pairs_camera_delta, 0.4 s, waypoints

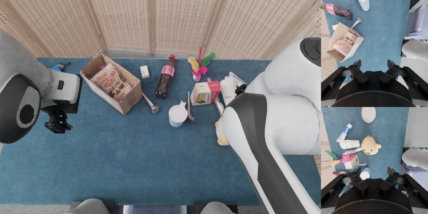R 235 34 575, 0 34 94, -1 94 -34, 85. L -272 17 572, -1 35 94, -1 94 -35, 85. Camera 871, 1 -36 -93

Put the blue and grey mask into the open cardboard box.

L: position x=-25 y=-23 z=+15
